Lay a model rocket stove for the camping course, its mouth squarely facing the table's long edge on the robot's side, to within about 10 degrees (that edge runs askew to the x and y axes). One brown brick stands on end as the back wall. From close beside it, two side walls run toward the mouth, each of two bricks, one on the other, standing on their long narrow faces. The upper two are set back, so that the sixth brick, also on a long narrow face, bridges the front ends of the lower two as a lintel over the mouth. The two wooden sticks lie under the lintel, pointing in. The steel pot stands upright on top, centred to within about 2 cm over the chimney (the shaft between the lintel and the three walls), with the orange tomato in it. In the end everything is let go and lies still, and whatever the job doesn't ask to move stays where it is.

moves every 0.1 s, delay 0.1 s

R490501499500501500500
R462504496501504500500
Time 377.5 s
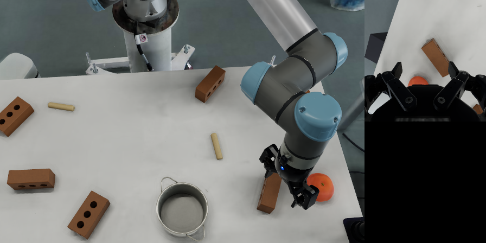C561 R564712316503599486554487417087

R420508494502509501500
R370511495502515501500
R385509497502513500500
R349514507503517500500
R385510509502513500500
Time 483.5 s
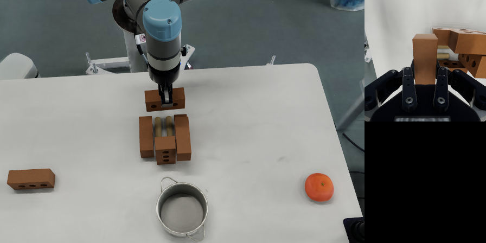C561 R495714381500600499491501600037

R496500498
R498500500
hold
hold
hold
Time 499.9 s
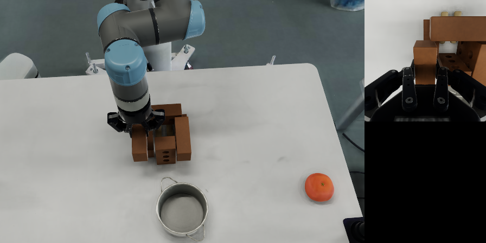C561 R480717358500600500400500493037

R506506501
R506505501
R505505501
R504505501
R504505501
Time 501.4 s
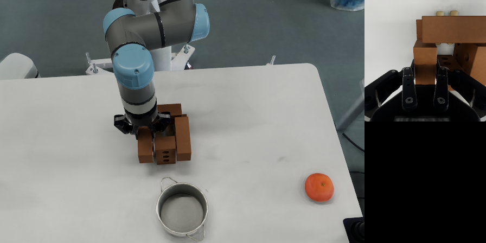C561 R483720358500600500400500493037

R501503501
R501502501
hold
hold
R500501500500500500514
R500501500500500500510
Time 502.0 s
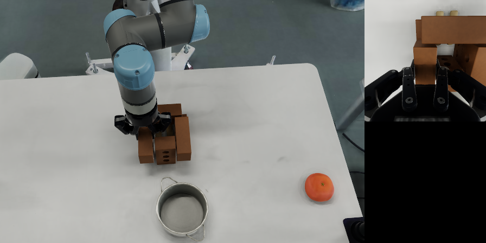C561 R483721358500600500400500493037

R500499500500500500510
R500497500500500500510
R500491500500500500507
R500485500
R500479500
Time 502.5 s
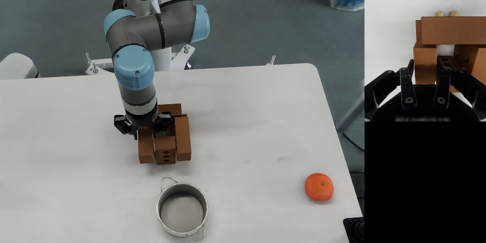C561 R483721358500600500400500493046

R500475499
R500474499
R500475499
R500475499
R500474499
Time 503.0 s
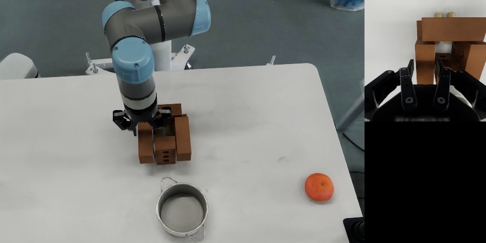C561 R483714358500600500400500493046

R500474499
R500473499
R500473500
R499475500
R499480500500500500487
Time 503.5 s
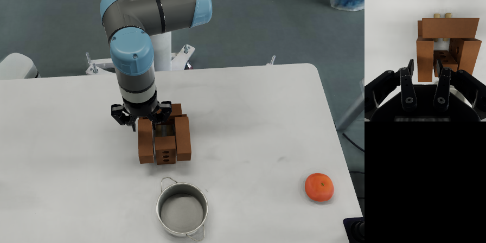C561 R483707358500600500400500493046

R499486499500500500487
R499491499500500500487
R500494499
R500495499
R499496499
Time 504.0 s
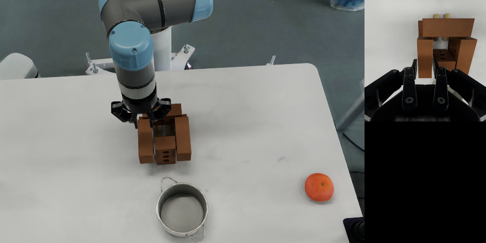C561 R483704358500600501400500493033

R499497500
R499498500
hold
hold
hold
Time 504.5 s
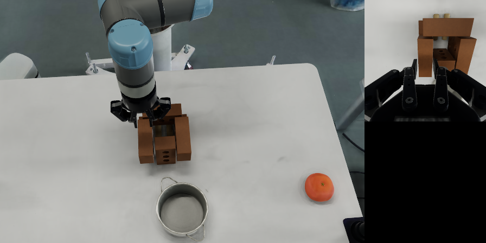C561 R483703358500600500400500493033

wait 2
R508503490500497501500
R526509465499489502500
R553520432499479504500
R583534404498468505500
R573531417498472505500
R587543411498469505500
R589548419498470506500
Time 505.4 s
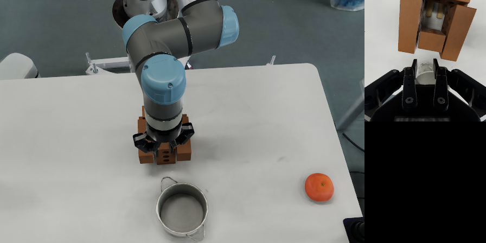C561 R500710337496600498405496470033

R571540438499476504500
R560536451499480504500
R539525470500487502500
R524516482500492502500
R513510491500496501500
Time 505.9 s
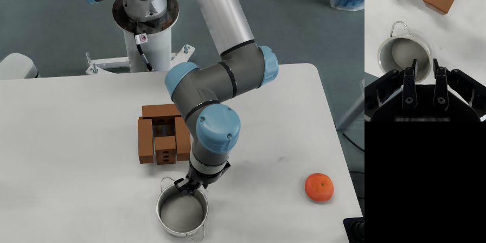C561 R518720320493600496414492450033

R507506496
R504504499
R503503499
R502502500
hold
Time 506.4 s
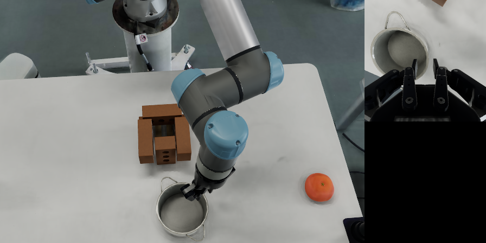C561 R519721319493600496415491449033

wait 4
R499505500
R499511500
R499517500
R499522500
R499524500
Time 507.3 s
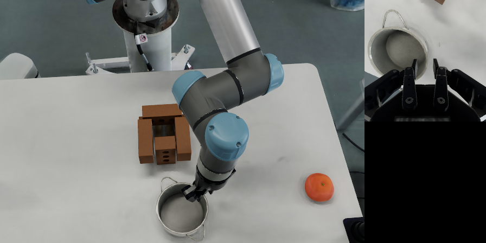C561 R520724319493600495415491448033

R499523500
R499519500500500500488
R499514500500500500488
R499510500500500500466
R499506500500500500466
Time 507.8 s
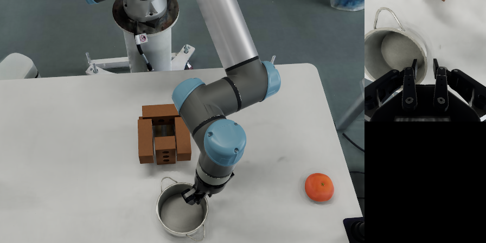C561 R520730319493600495415491448023

R499504501500500500477
R499502501500500500479
R499502501501500500492
R499502501501500500492
R499495501501500500492
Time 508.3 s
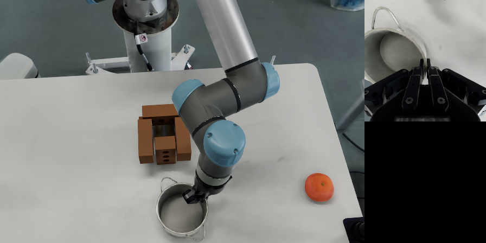C561 R520730319493600495415491448008

R499489501
R499484501
R499478500
R500473499
R500472499
R500476499
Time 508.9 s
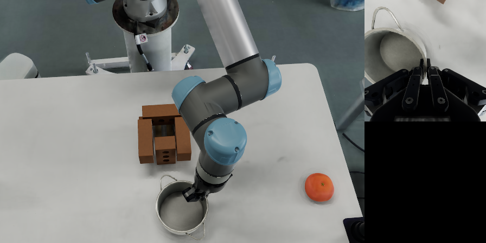C561 R520726320493600496415492448008

R500476499
R499476499
R499474499
R499473499
R500472499
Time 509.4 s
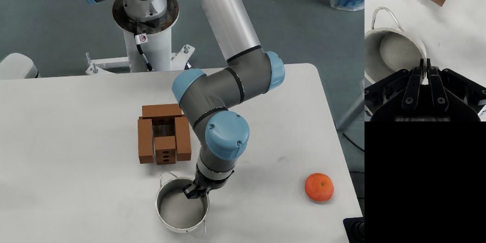C561 R520719320493600496415492448008

R500472499
R500476499
R500476500
R500475500
R500474500
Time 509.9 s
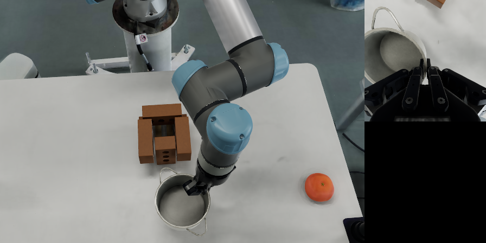C561 R520713320493600496415492448008

R500473500
R500472499
R500472499
R500476499
R499482500
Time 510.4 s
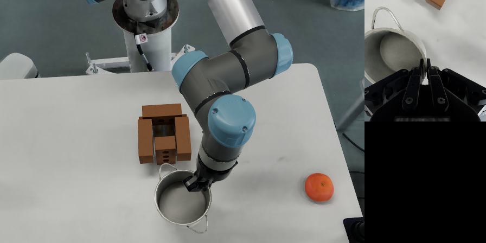C561 R520706319493600496415492448008

R499487500
R499492500
R499494500
R499495499
R500496499
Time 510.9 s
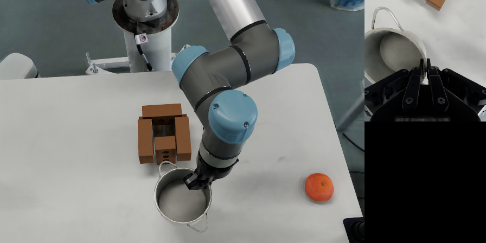C561 R520704320493600496415492448008

R500496499
R500497500
hold
hold
hold
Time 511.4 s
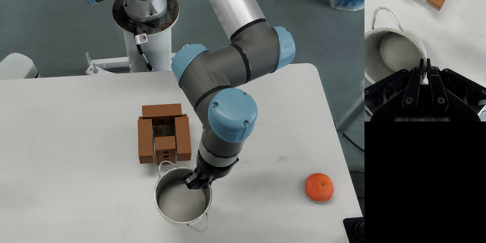C561 R520702319493600496415492448008

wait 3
R499500506500502500492
R497496521500507500492
R494491544500514500492
R489487569500522500492
R484486590500528500492
R478489604500532500492
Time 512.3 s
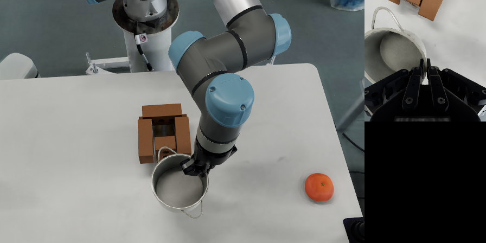C561 R518700331492600497409492460008

R475493608500532500492
R474498600500530500492
R478501579500523500492
R485502554500516500492
R491502532500509500492
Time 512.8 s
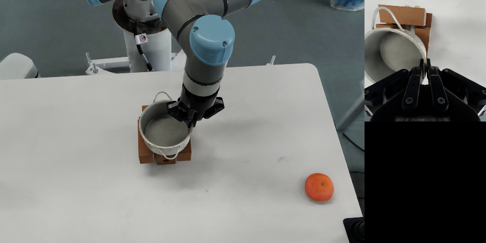C561 R511698359492600499401492489008

R496502517500505500492
R499501508
R500501504
hold
hold
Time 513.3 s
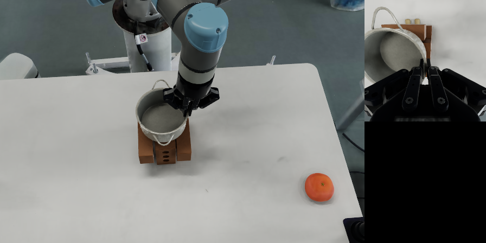C561 R510699364492600500401492493008

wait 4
R500505499
R500510499
R500514499
R499516500
R499514500
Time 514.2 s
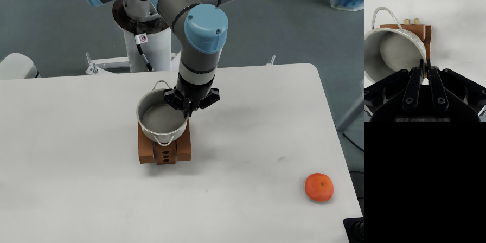C561 R510701364492600499401492493008

R499512500
R499510500
R500508500
R500506500
R500504500
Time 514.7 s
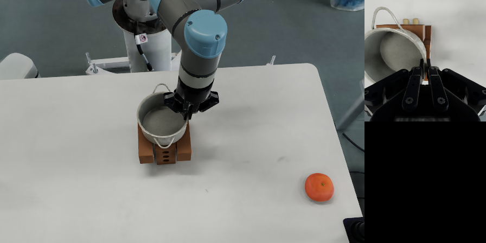C561 R510703364492600499401492493008

R499502500500500500514
R499500500500500500514
R499499500500500500514
R499497500500500500514
R499491500500500500540
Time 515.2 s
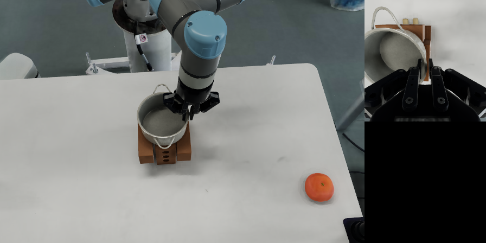C561 R510704364492600499401492493022

R499485500500500500540
R500479500500500500540
R500475500500500500540
R500477500500500500540
R500482500500500500537
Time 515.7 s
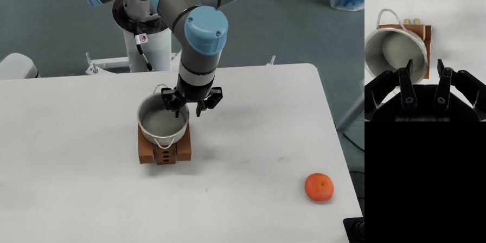C561 R510699364492600500401492493062

R500487500500500500526
R500492500500500500525
R500495500500500500513
R500496499
R500497499
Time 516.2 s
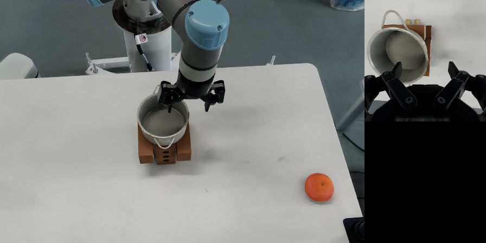C561 R510697364492600500401492493087

R500497499
R500498500
hold
hold
hold
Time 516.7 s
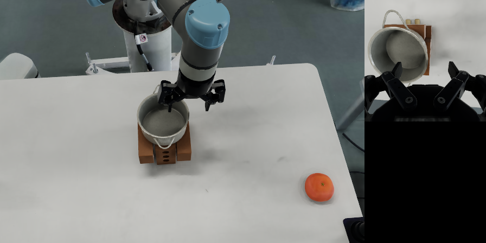C561 R510696364492600500401492493087

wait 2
R505501496
R521503484500499499500
R545505468500497499500
R575511450500495498500
R604519435500493497500
R589518446500494498500
R608528442500493497500
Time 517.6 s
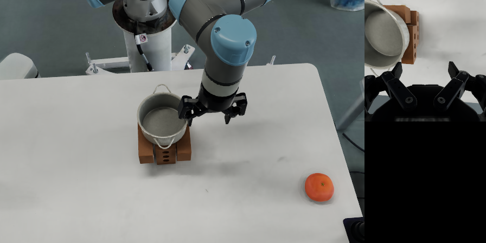C561 R528698351494600499401494488087

R623539442501492497500
R601534454501493498500
R616545455501492497500
R624555460501492497500
R599547471501494498500
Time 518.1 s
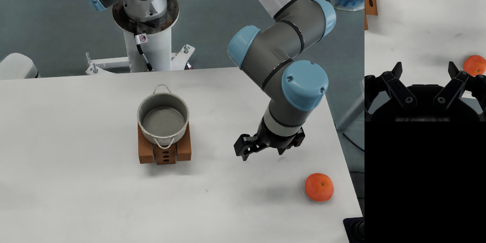C561 R557707336496600499402496482087

R605554475501493498500
R600557482501493498500
R593556487501494498500
R576548492501495498500
R552535496501497499500
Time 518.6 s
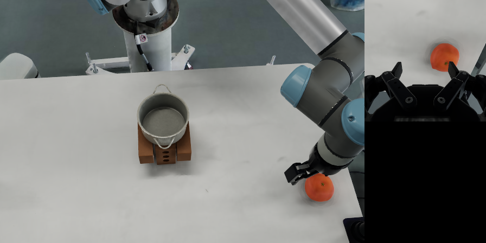C561 R591724328499600500403499474087

R531522498
R516513500
R508507500
R504505501
R502504501
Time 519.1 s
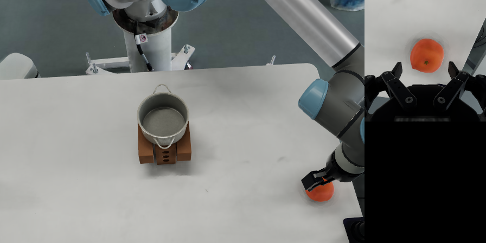C561 R598729327500600500404500473087

R501503501
hold
hold
hold
hold
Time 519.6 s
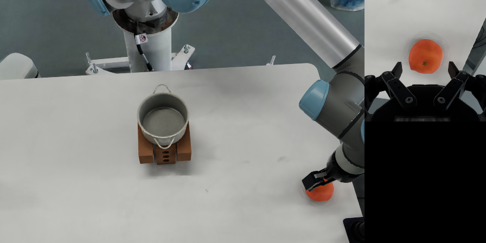C561 R599730328500600500404500473087

hold
R500505500
R500509500
R500514500
R500516500
R500517500
R500516500
R500515500
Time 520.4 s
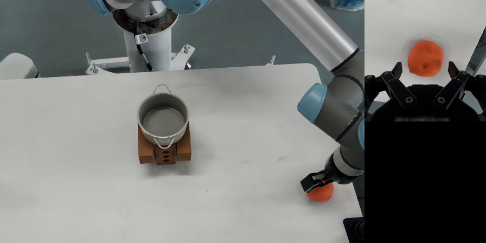C561 R599734328500600500404500473087

R500514500
R500513500
R500511500
R500509500
R500508500
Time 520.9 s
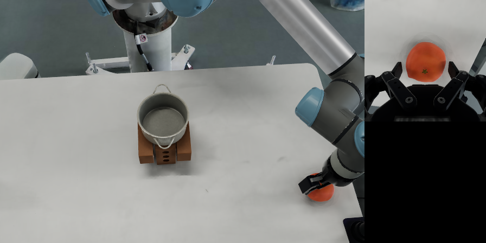C561 R599737328500600500404500473087

R500506500500500500460
R500504500500500500460
R500503500500500500460
hold
R500501500500500500460
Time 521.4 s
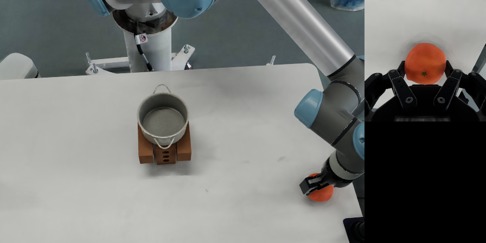C561 R599738328500600500404500473071

R499501500500500500460
R499495500500500500460
R499489500500500500460
R499485500
R499485500
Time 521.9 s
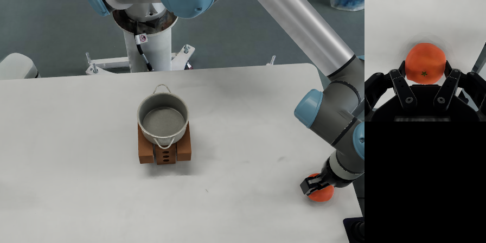C561 R599738328499600501404500473071

R501486499
R501489499
R501492499
R500494499
R500496499
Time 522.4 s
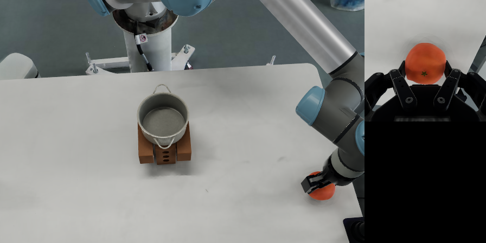C561 R599735328500600500404500473071

hold
hold
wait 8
R493497500500501500490
R473482498500506500490
R443461497500512500490
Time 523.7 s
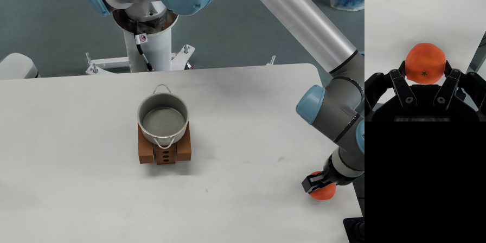C561 R598734328500600500404500473071

R407436499500520500490
R417443500500518500490
R390430508500524500490
R367422519500529500490
R388436519500524500490
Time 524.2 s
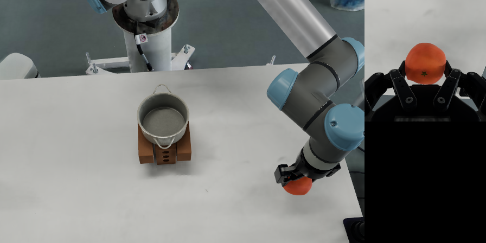C561 R572717328500600500400500492071

R367430533499529500490
R401450528499521500490
R381446543500526500490
R410461535500520500490
R392458551500525500490
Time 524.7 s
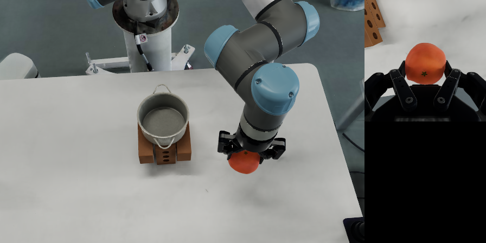C561 R537699337500600500402500519071

R383460564500527500490
R405469554500522500490
R405473561500523500490
R417479558500521500490
R433485550500517500490
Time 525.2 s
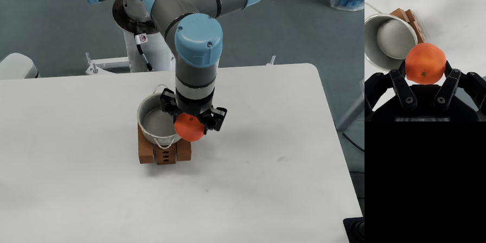C561 R507690353500600500409500542071

R453490537500512500490
R472494523500507500490
R485496513500504500490
R493498506
R497498503
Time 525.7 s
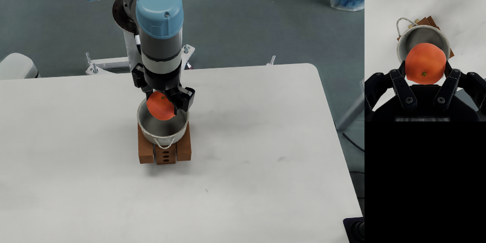C561 R496687362500600500414500551071

R499499502
hold
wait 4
R501506499
R500512499
R500518499
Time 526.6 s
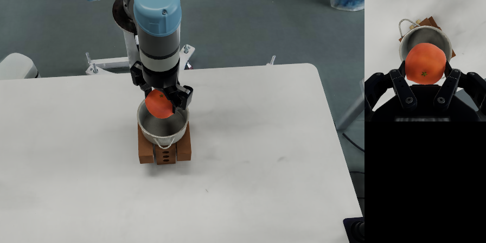C561 R495687362500600500414500551071

R500522499
R500525499
R500526500
R500523500
R500523500
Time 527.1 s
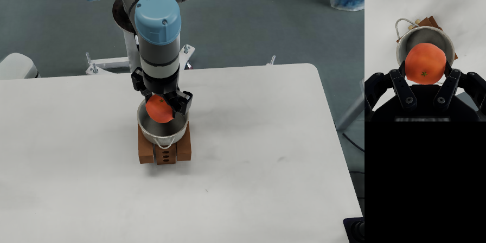C561 R495694362500600500414500551071

R501523499
R501524499
R501525499
R501526499
R500526500
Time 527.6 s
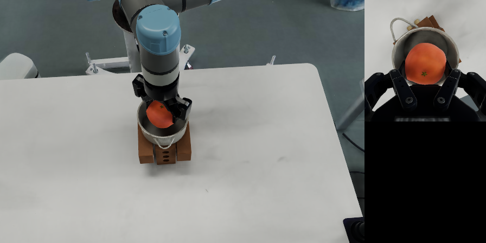C561 R495701362500600500414500551071

R500523500
R500518500
R500514500
R500510500
R501508499
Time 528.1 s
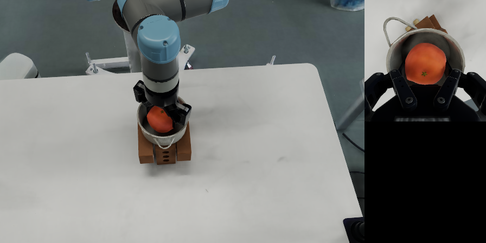C561 R495706362500600500414500551071

R501506499
R501504499
R501502500500500500514
R500500500500500500512
R500498500500500500512
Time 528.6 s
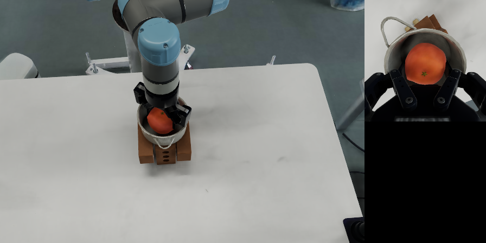C561 R495707362500600500414500551071

R500497500500500500512
R500491500500500500509
R500485500
R500479499
R500475499
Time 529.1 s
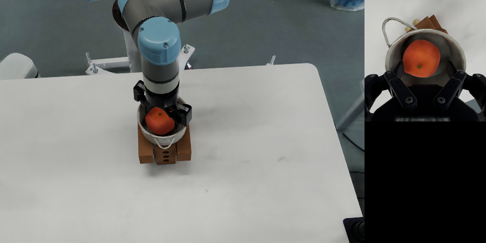C561 R495705362500600500414500551082

R500476499
R500476499
R500475500
R500474500
R500473500
